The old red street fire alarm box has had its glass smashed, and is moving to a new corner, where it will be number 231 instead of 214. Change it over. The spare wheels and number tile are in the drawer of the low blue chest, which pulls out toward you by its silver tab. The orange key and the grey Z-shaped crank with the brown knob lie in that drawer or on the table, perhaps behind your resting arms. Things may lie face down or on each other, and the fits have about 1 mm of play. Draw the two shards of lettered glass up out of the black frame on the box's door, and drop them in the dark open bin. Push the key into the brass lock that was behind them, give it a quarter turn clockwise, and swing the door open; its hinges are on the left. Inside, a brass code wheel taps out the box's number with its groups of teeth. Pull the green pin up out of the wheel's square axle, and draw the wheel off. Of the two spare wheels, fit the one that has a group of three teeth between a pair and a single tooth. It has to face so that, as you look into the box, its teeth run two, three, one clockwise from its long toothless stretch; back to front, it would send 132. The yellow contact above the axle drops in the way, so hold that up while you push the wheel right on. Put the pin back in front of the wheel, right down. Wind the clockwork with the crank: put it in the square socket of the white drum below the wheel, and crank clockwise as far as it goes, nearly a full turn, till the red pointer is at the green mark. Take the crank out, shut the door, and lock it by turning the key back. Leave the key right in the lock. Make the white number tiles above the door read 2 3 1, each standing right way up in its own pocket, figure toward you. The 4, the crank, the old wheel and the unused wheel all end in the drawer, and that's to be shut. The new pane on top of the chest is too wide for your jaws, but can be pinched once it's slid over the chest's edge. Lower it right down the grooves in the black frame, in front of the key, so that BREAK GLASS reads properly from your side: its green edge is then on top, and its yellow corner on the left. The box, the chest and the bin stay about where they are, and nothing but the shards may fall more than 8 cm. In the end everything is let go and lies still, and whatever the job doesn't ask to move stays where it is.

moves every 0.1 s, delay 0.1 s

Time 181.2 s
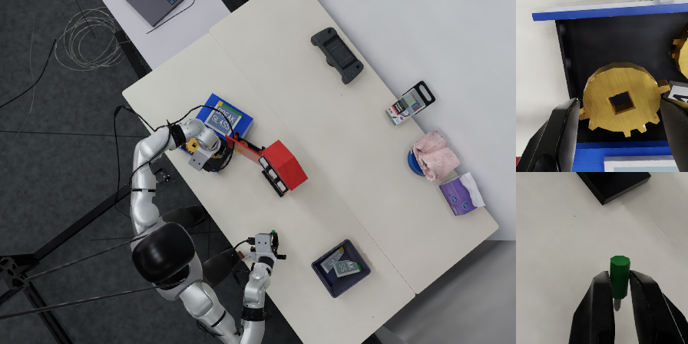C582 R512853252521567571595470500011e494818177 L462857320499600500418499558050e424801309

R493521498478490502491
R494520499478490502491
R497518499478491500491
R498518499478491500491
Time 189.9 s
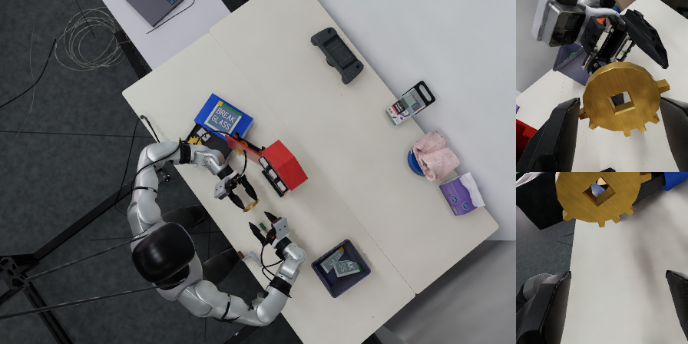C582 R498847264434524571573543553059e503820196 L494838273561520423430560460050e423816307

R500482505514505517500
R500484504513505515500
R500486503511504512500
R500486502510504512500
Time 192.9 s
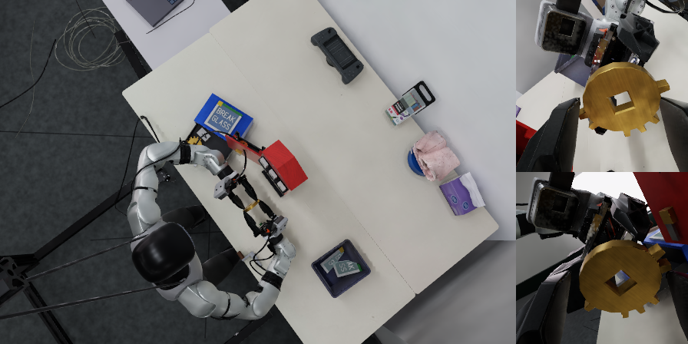C582 R493837273440480578562550560059e499830199 L494837272561519423431560460050e423816307

R498502500
R498502500
hold
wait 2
R500500500500500500476
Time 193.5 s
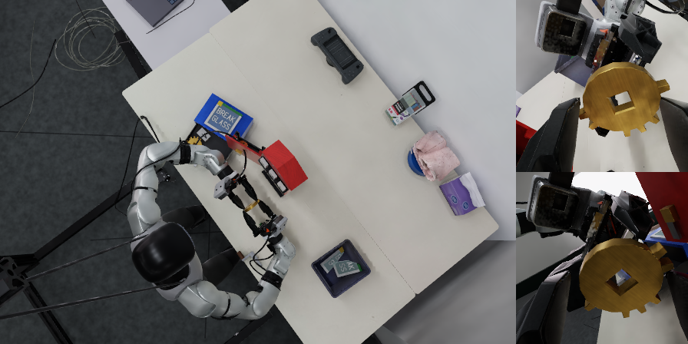C582 R493837273440481578562550560059e499830199 L494837272561519423431560460050e423816307

R500500500500500500476
R500500500500500500486
R500500500500500500486
R500500500500500500486
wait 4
L500500500500500500514
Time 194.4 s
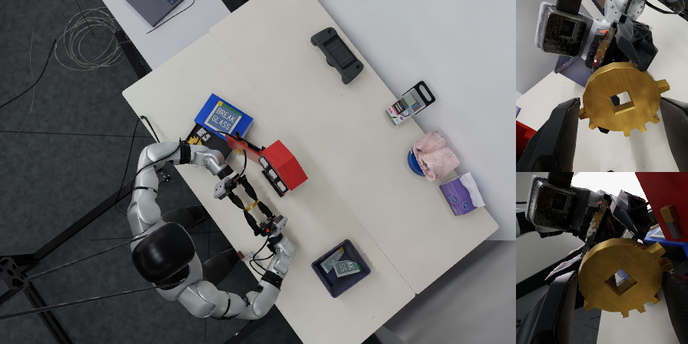C582 R493837273440481578562550560050e499830199 L494837272561519423431560460050e423816307

L500500500500500500510
L500500500500500501506
hold
L500502500
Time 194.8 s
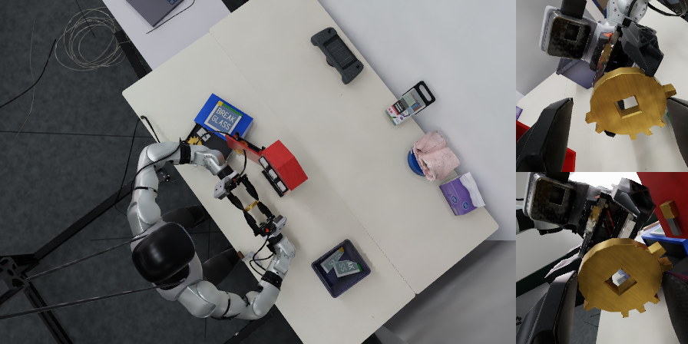C582 R493838273439482578562550560050e499830199 L494837272561518423431560459059e423816307

L500502500
hold
hold
L496500505
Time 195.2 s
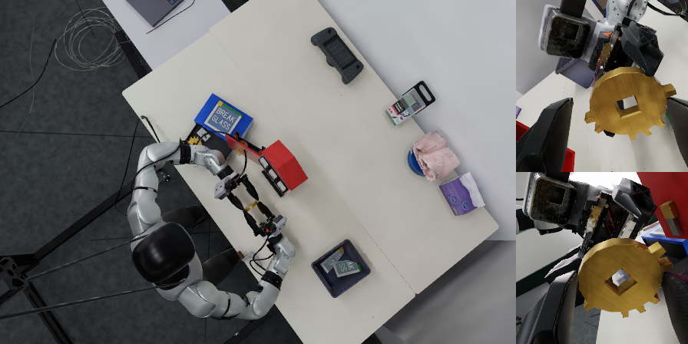C582 R493838273439482578562550560050e499830199 L494837272561518423431560459059e423816308

L492499509
L491498512
L492498511
L493498509
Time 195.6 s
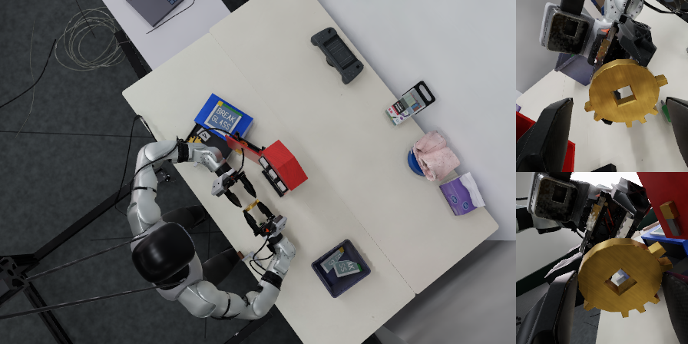C582 R493838273439482578562550560050e499830199 L491836275560519423430559460059e422815308

L496499506
L496499505
L496499506
L495498508
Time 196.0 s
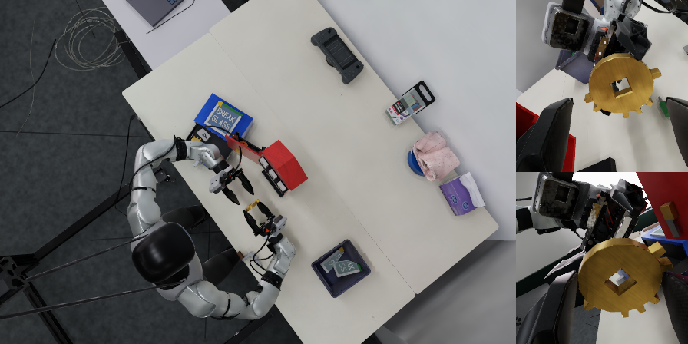C582 R493838273439482578562550560050e499830199 L490836277560519423430559460059e421815308

L495498508
L497498506
L499499503
L500500502
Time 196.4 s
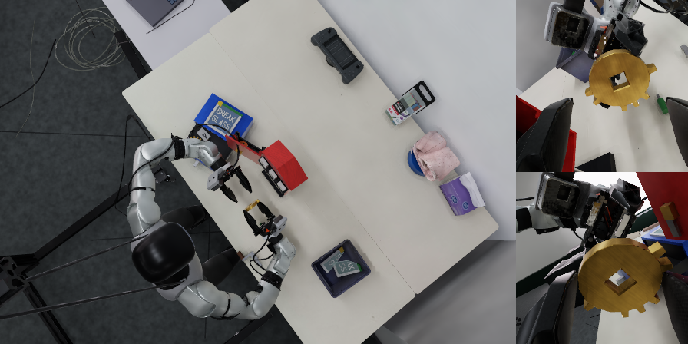C582 R493838273440482578562550560050e499830199 L489836279560519422430559460059e420814308

L500500502
hold
hold
hold
hold
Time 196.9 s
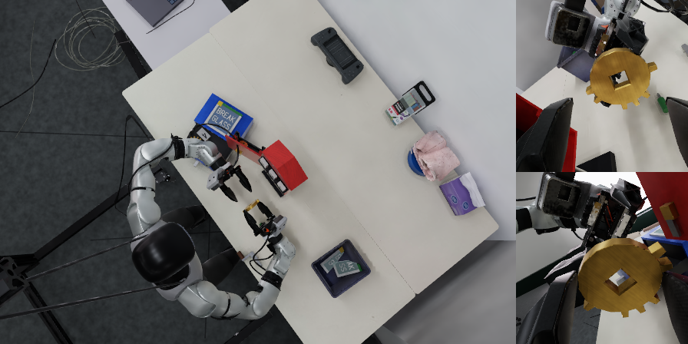C582 R493838273440482578562550560050e499830198 L489836279561519423430559460059e420814308

hold
R503499504499508502490
R506498509498516504490
R508496511498520504490 L493502510497493499500
R510493512499522504490 L487504519493486499500
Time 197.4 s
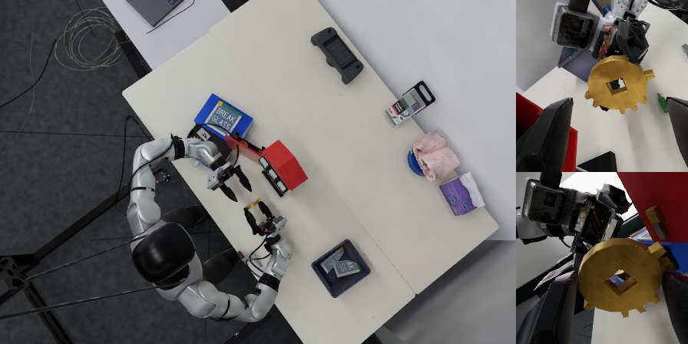C582 R494838274450482585567554551050e497831196 L488836280562518424431559458059e418814308

R510493512499522504490 L483504524491482498500
R510493512499522504490 L483502524491482497500
R509493512499522504490 L482502525491482497500
R508493512499522504490 L482502525491482497500
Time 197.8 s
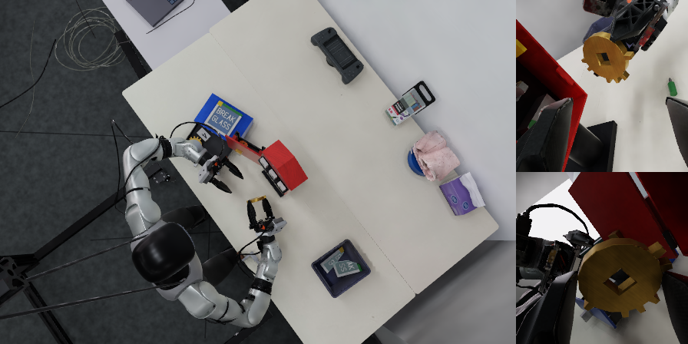C582 R499837279480484597576560526050e493835192 L481839290580510440445553435059e409814307

R508494512499522504490 L482502526491481497500
R509494512499522503490 L483502527491480498500
R508495511498522503490 L482503527491481498500
R508496510498522502490 L482503527491481498500
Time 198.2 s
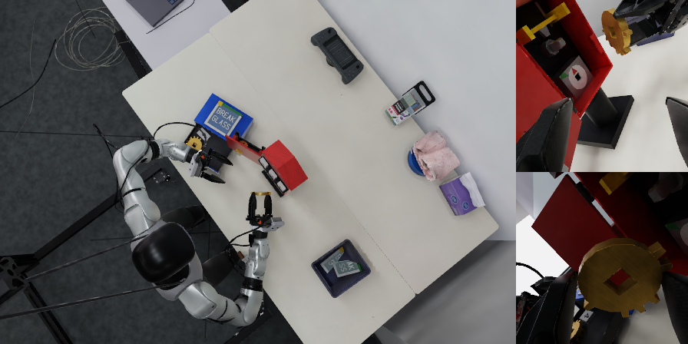C582 R503836284509486599575566502050e489839194 L475840300592502461464546419059e403814305

R506496510498522502490 L489502517494488498500
R505497510497521502490 L495500508498495500500
R505497510497521502490 L499500502
R505496510497521502490 L498502500
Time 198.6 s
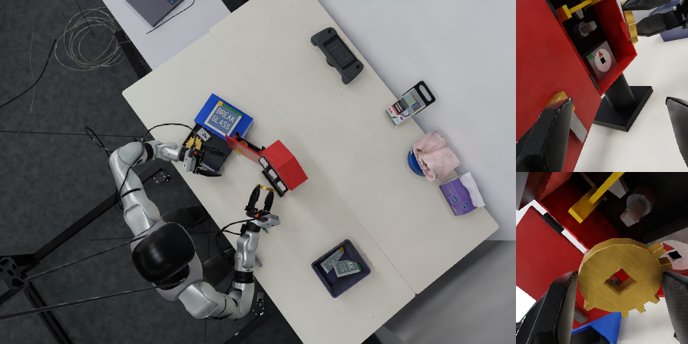C582 R506835287537491592568570479050e484844200 L472840304596498471474543413059e401814304

R505495510498522501490 L498503499
R505497510497522501490 L498503499
R502498506497514499490 L498503499
R501497505497512499490 L499503499
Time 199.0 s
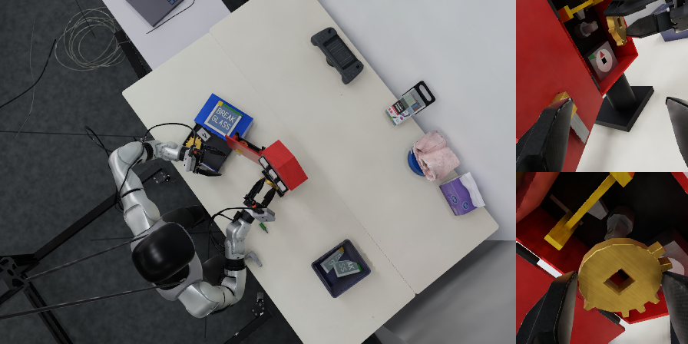C582 R509834291560496580557573461050e479847210 L472840304596499471474542413059e401813304

R501497505498512499490e486503520 L499502499
R500496508499513499490e484502524 L499502499
R502496506498513499490
R502496506497513499490
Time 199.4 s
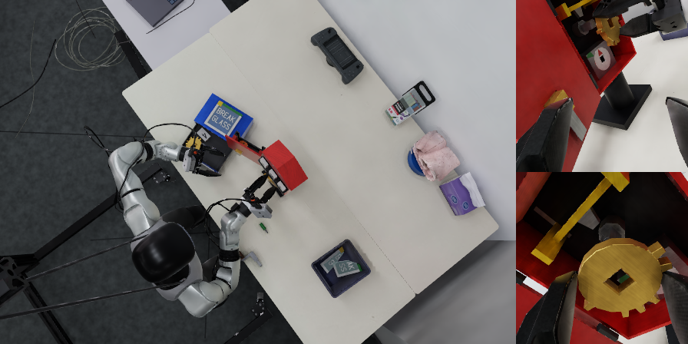C582 R512835292572501569547573451050e475847217 L472840304596500470473542413059e401813304

R500494507498512499490
R498494506499509498490
R497495503499505497490
R495495502500501496490
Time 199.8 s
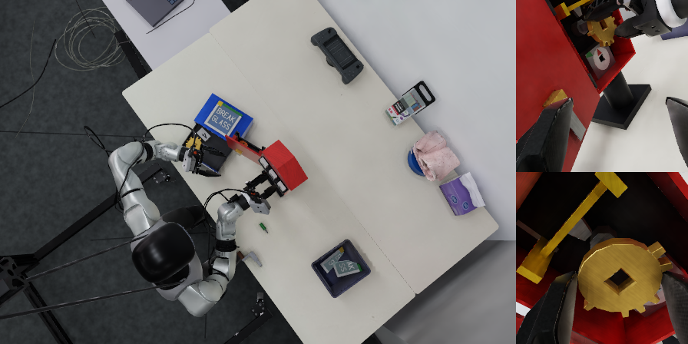C582 R514835293581504559538573443050e473846223 L472840304596500471473542413059e401813304

R493493503500499496490
R492493504501498496490
R492493504500498496490
R493494504500498496490
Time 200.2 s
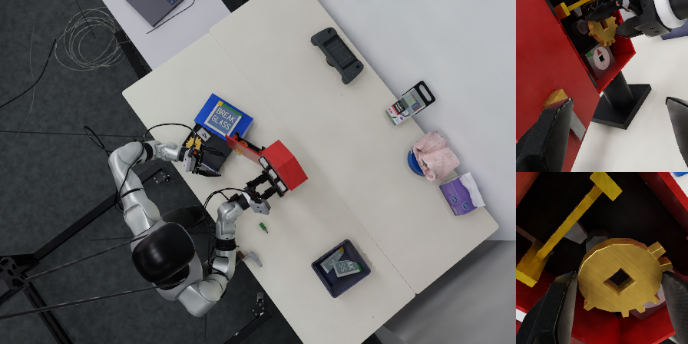C582 R513834293581503559539572443050e473846223 L472840304596500471473542413059e401813304

R495496503
R497497502
R498499501
hold
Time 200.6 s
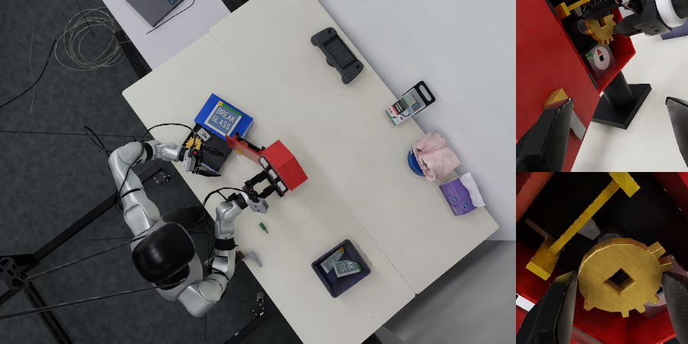C582 R512833294580501560541571443050e473846224 L472840304596500471473542413059e401813304

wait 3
R502499500
R504499501501501500490
R506498502501502500490
R508499502501503500490
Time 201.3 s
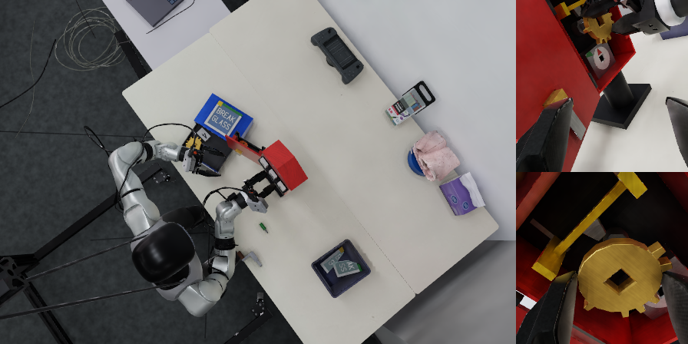C582 R512832295580500559541572444050e473846224 L472841304596500471473542413059e401813304

R506500500
R504500499
R502500499
hold
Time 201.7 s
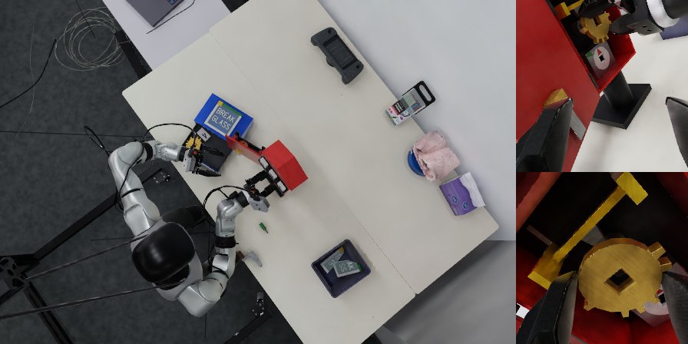C582 R514832295581500558540572444050e473845225 L472841304596500471473542413059e401813304

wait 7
R500500500499501500490
R501500500
R501501501
R502501501
R502501502
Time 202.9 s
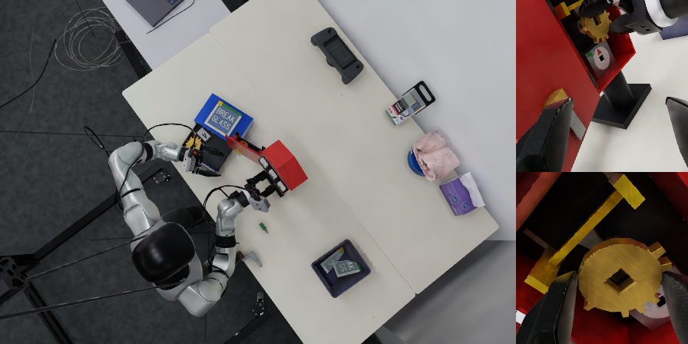C582 R514832295582500557540571442050e473845226 L472841304596500471473542413059e401813304

R502499502
R502500502
R501501502
R502502502
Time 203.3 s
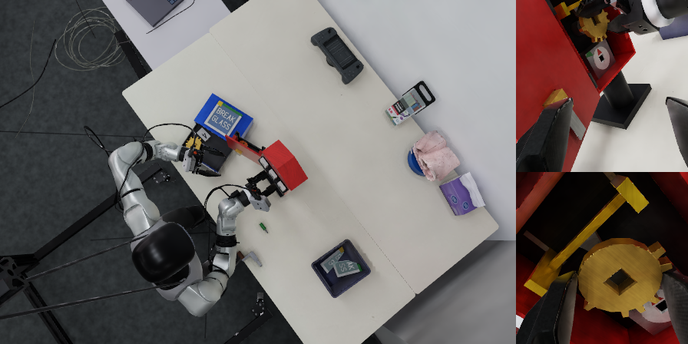C582 R515832295582499557541571442050e473845226 L472841304596500471473542413059e401813304

R502501502
R502501501
R503501502
R504501502
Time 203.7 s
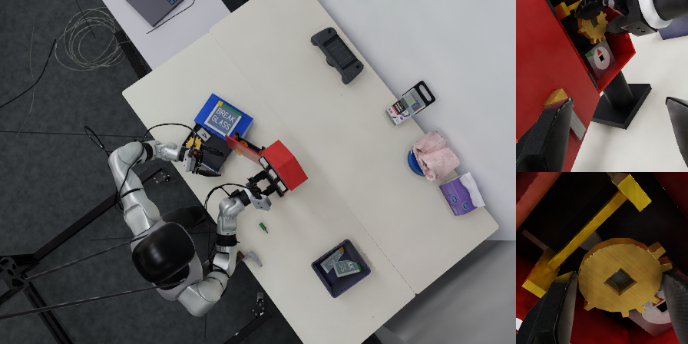C582 R515832296582500557541571442050e474844226 L472841304596500471473542413059e401813304

R504501503
R504501503
R504501502
R503501502
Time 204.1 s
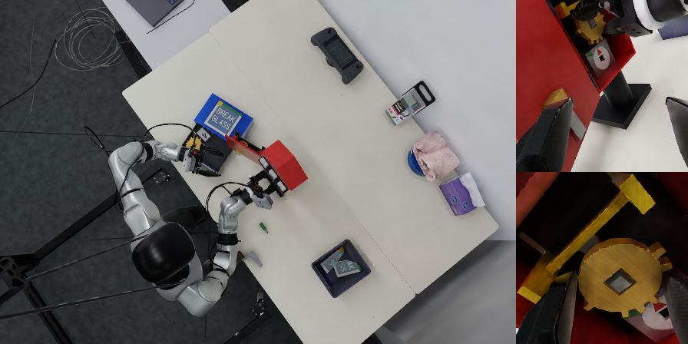C582 R517832297582499557541571442050e474844227 L472841304596500471473542413059e401813304

R502501501
hold
hold
hold
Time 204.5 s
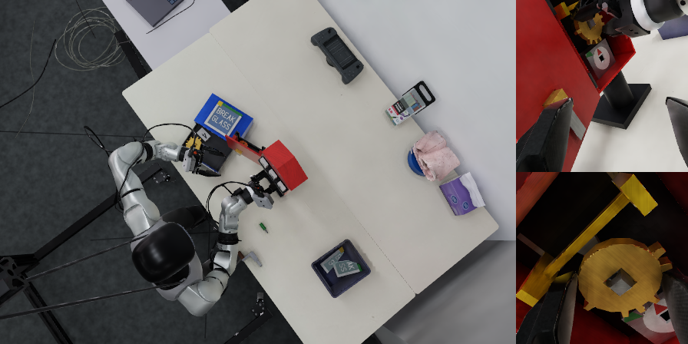C582 R517832297582499557541571442050e474843228 L472841304596500471473542413059e400813304

R501501500501500501514 L500500500500499500460
R500501500500500501507 L500500500500499500460
L500500500500500500460
R500503500 L500499501500500500474
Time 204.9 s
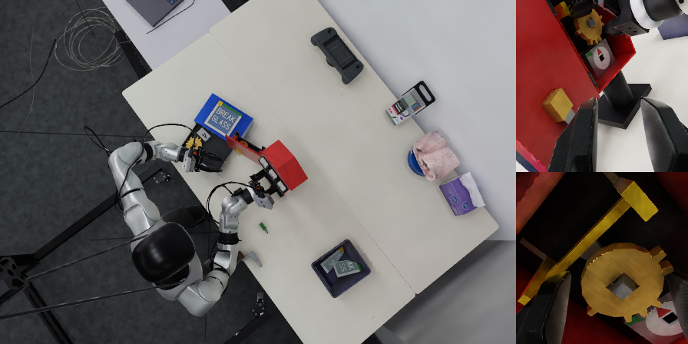C582 R517832297582499557540572443057e474843228 L472841304596500471474542413010e400813304

L500499501500500500490
hold
hold
hold
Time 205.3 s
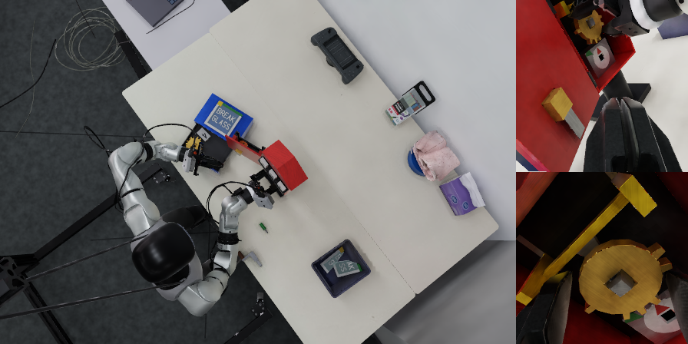C582 R517832297582500557540572443057e474844227 L472841304596500471474542413000e400813304

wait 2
R496500497
R492500494
R488500493
R487499492
R491498495503495503500
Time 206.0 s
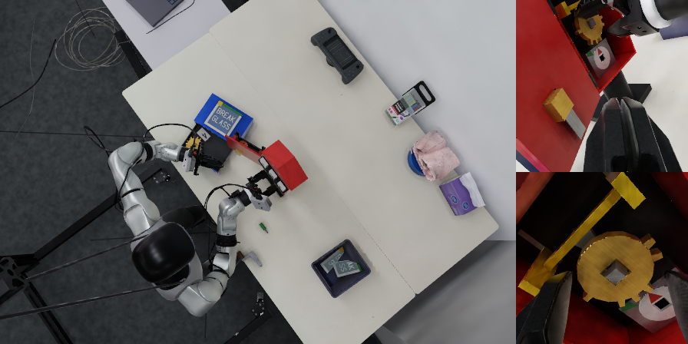C582 R514833295582501557539572443057e474845225 L472841304596500471474542413000e400813304

R496498498505491507500
R498499501507487512500 L512497497500494496500
R499500500507486514500 L524494494499487492500
R499500500508486515500 L534491491499484489500
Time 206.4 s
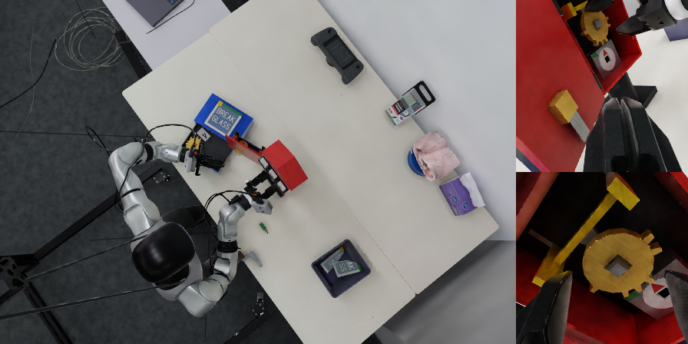C582 R513832294574505567538579452057e475846221 L475839304598495478482542411000e402815304

R498500501508486515500 L537489492498483488500
R499500500508486514500 L537489494498482488500
R499501500507486514500 L536489495498482488500
R499500500507488514500 L533491497499483490500
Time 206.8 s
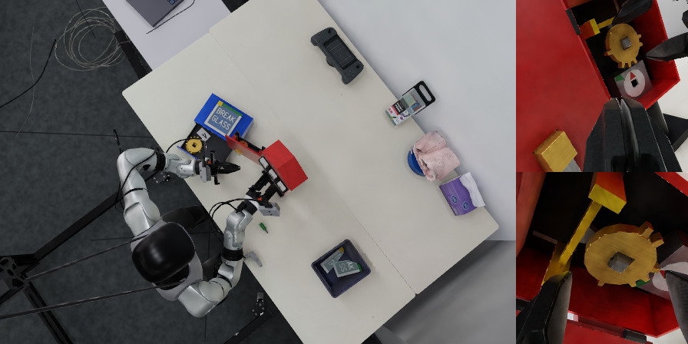C582 R513832294560510579531589465057e477846218 L489836301598480501508538408000e407823303

R499500500506490512500 L529492498500485491500
R500500499505492510500 L523493499501487493500
R501501499503494506500 L515495500501491495500
R501501499503495506500 L512495501502494497500
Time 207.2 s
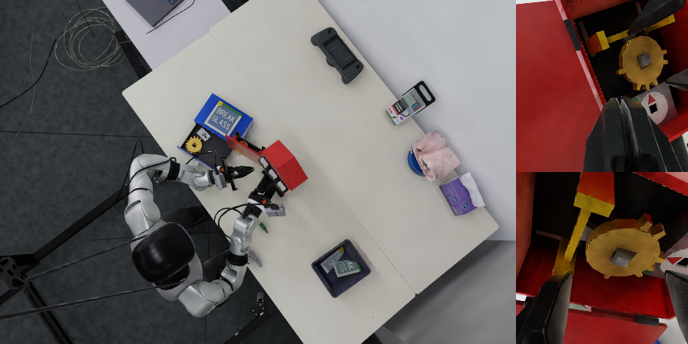C582 R512832295550512586523594474057e479846215 L497834301595472516526536410000e414830301

R501501499503496505500 L511494500501495497500
R501501498503496505500 L511493499501496496500
R502501498502497504500 L510494498501496496500
R502501498502497504500 L509494499501496497500
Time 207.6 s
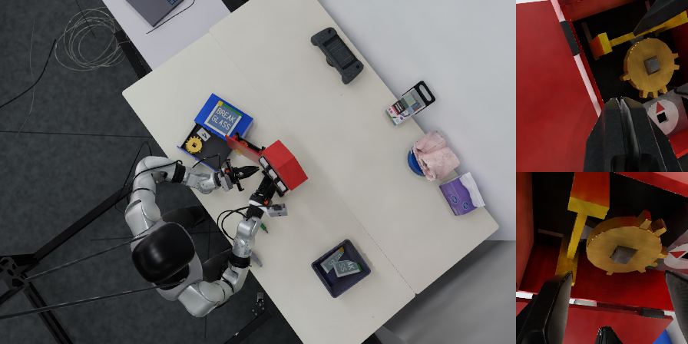C582 R512832295545512589520595477057e480846214 L500834301593470521531535412000e417832300

R502501499502497504500 L509494498501497497500
R502501499502498504500e497502501 L509493498501497497500
R502502499501498504500e495502502 L508494498501497497500
R503502499 L505495498501498497500
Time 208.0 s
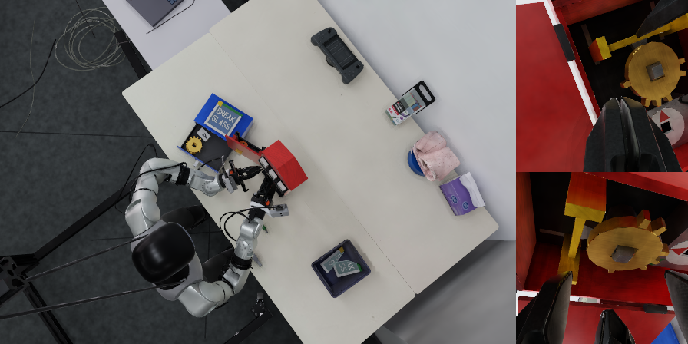C582 R512831294541511591517597480057e480846214 L504833301591468526536535413000e420833299

R503502499 L502495498
R502502499 L501495498
L501494497
L501494497
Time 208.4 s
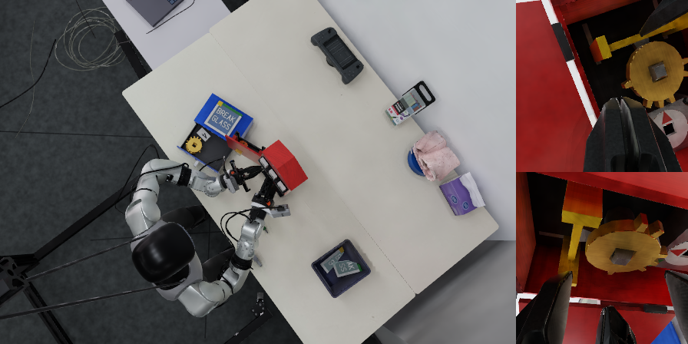C582 R512831294540512591516597480057e480846214 L504833302591468527538535414000e421834299

L501496498
L501497498
L501498499
L500499499
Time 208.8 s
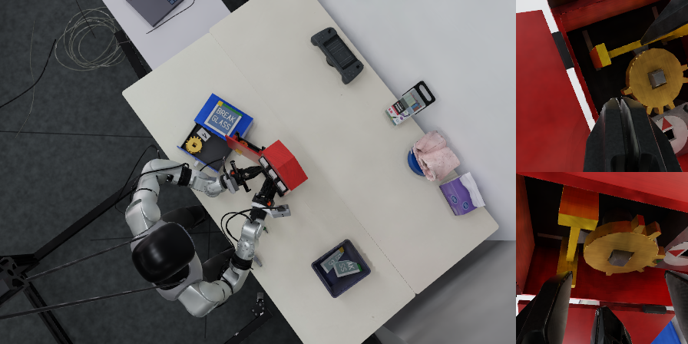C582 R513832294540512591516597480057e480846214 L504832301590466526538535414000e422834299

hold
hold
hold
hold
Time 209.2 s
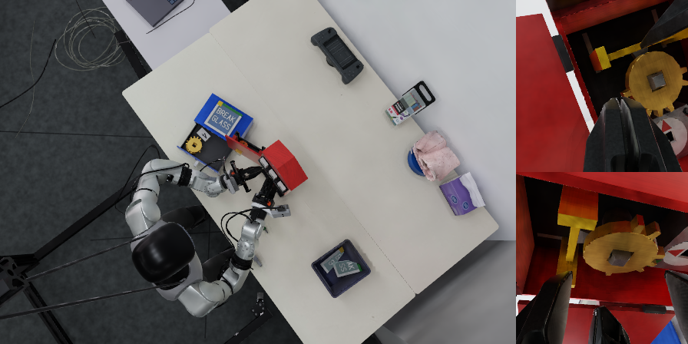C582 R513832294540512591516597480057e480846214 L504832301590466526538535414000e422834299

R500500500500500500469 L504499501
R500500500500500500469 L507497502500501500500
R500500500500500500483 L510496503499502500500
L510497504
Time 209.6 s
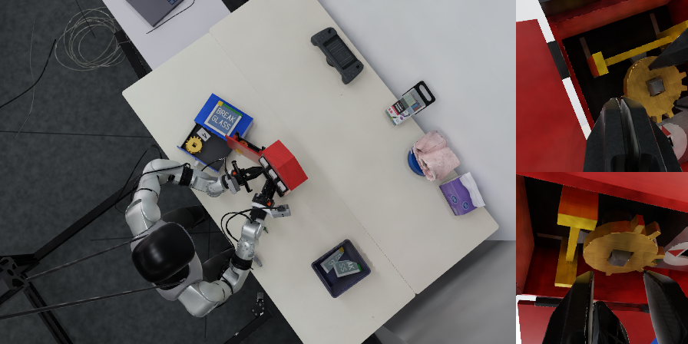C582 R513832294540512591515597480027e480846214 L506830301591466525537535414000e423833299

L510496504
L510496504499501500500
Re495502503 L506498504
Re495502503 L503499503
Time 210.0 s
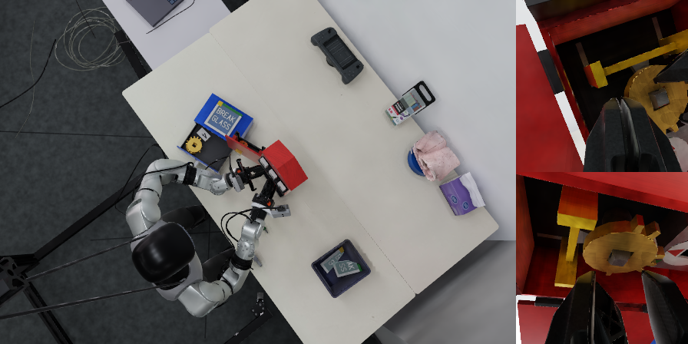C582 R512832294540512591515597481027e479846214 L509829302591466523535534413000e425833299

L501497502
R502501499 L500494502
L500492501
L500491501
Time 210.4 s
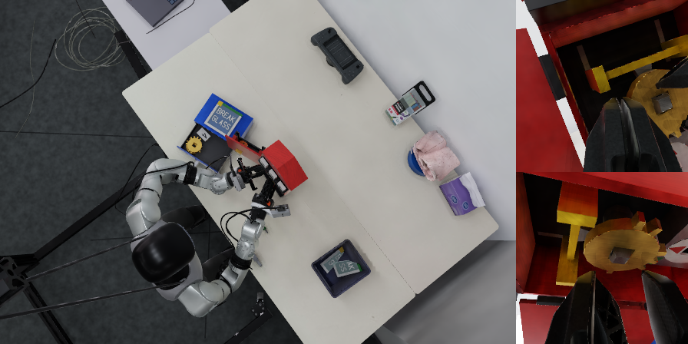C582 R512832294540512591515597481027e479847215 L510828302591466523535534413000e426832299

L500491501
L500491502
L500491502
L500490503
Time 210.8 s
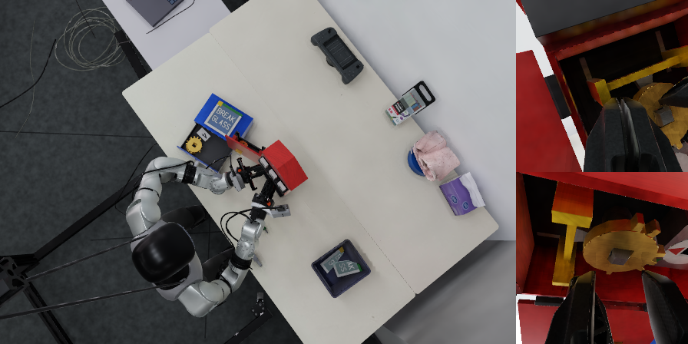C582 R512832294540512591515597480027e479847215 L510825301591466523535534412000e425831300

L500493503
L500496503
L500498503
L500498503
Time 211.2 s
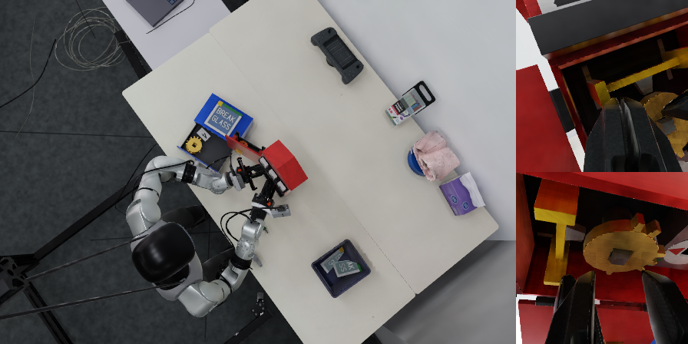C582 R512832294540512591515597480027e479847215 L510824301591466523534534412000e425830301

L500498503
L500498503
L500498503
L500499503
L499499503
L499500502
L499500502
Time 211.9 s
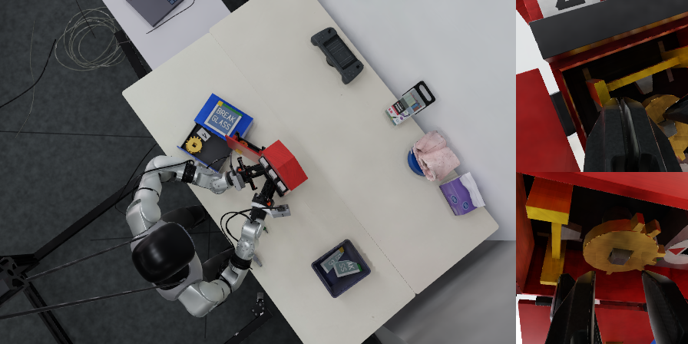C582 R512832294540512591515597480027e478847215 L510823301591466523534533412000e425830301

hold
hold
hold
hold
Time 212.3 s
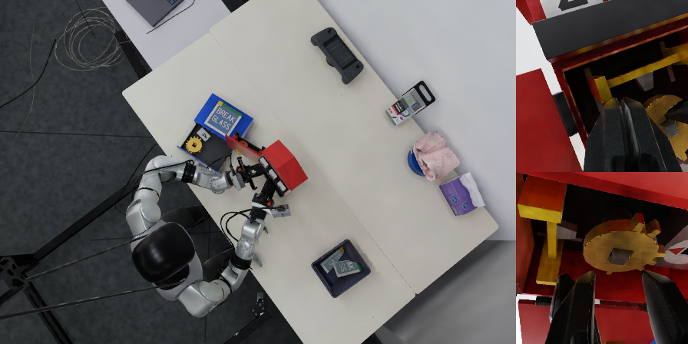C582 R512832294540512591515597480027e478847215 L510823302591466524536533413000e425830301

hold
L501501496
L501501496
L501501497
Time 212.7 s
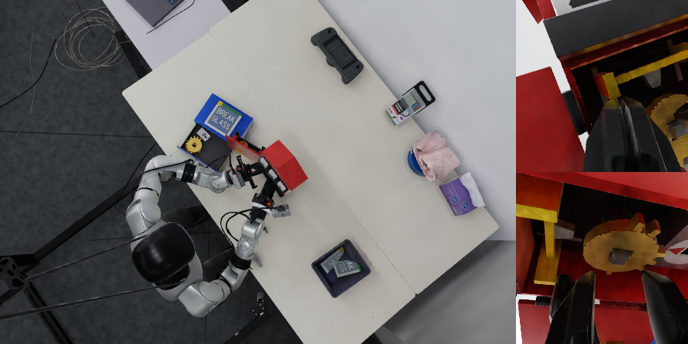C582 R512832294540512591515597480027e478847215 L509823303591466525536533413000e425830301

L501501497
L501501498
hold
hold
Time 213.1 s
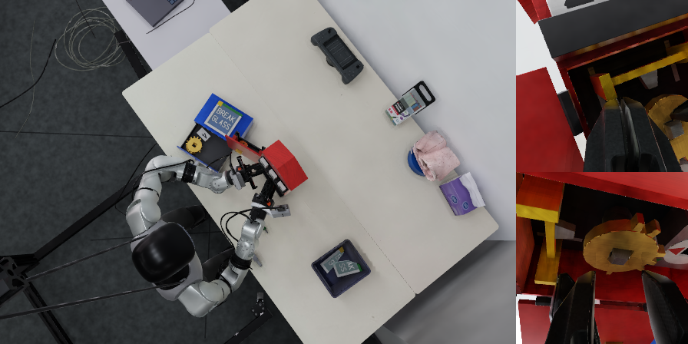C582 R512832294540512591515597480027e478847215 L510823302591466524536533413000e425830301

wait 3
R502500501
R504500503
R505499504
R505498505500500500500
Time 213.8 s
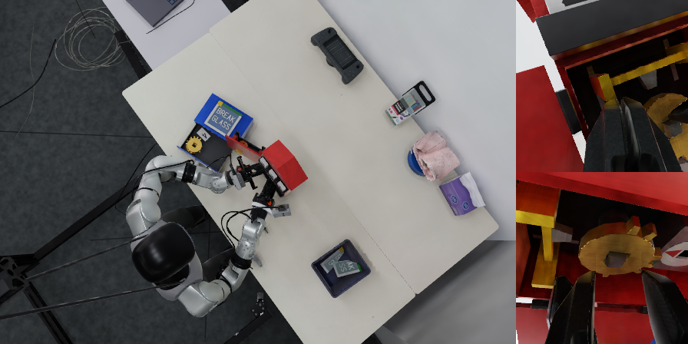C582 R513832295540513591515597480027e479846215 L510823302591466524535533413000e425830301

R505498504
R505498504
R505498505
R506498505500500500500e500498508
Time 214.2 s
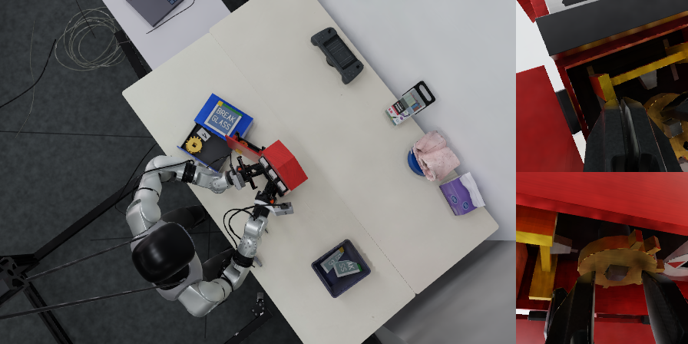C582 R515832296541514590515597479027e480845217 L510823302591466524535533413000e425830301

R505498503e498499507
R503498502
R504498501
R503498502
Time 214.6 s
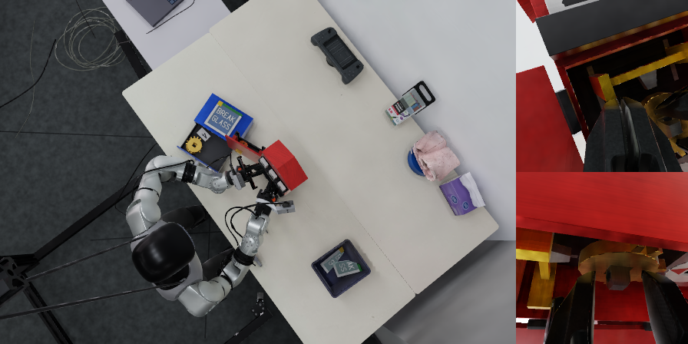C582 R516832297540514590514597479027e480845219 L510823302591466524535533413000e425830301

R502498502
R502497502
R502497501
R502497501
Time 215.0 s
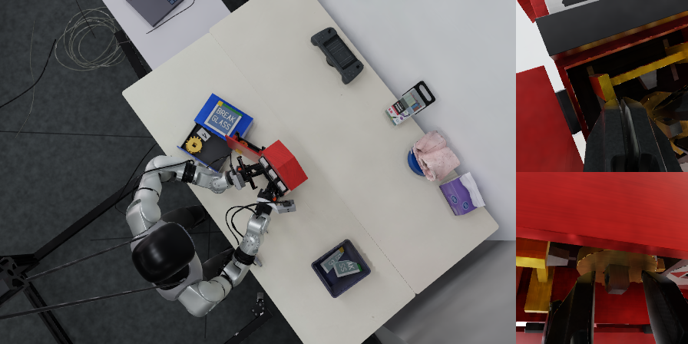C582 R516833298540514591514597478027e480845219 L510823302591466524535533413000e425830301

R500500500500500500500
hold
R499500499
hold
L500502500
L500505500
